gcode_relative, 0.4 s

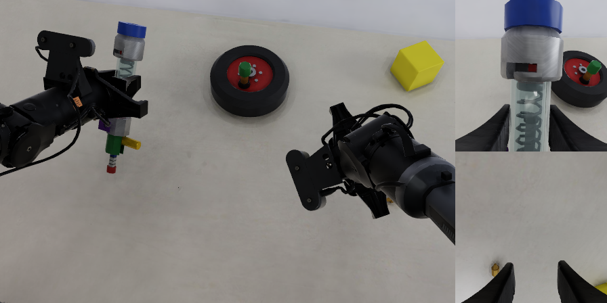R 349 -204 104, 34 -10 -94, 86 44 26, 36. L 417 156 167, 80 -29 -52, -27 -96 13, 30. Camera 10 -61 722, 48 7 -87, 14 -99 0

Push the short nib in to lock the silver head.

T1 G91 G1 X-3.7 Y-49.7 Z-27.8 A-4.2 B8.2 C-5.3 S31.9
T2 G91 G1 X-21.6 Y10.5 Z0.2 A-14.3 B12.9 C12.2 S0.0
